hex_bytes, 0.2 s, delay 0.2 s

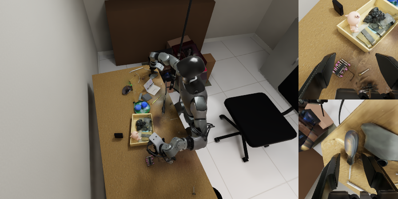R 48 1061 1129, 1 98 20, -44 18 -88, 37. L 27 947 388, -50 72 47, 68 -1 73, 72. Camera 1079, 1 80 60, 100 -1 0

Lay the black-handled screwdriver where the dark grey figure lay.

8058028047EE8048069D08008008008008008001D2
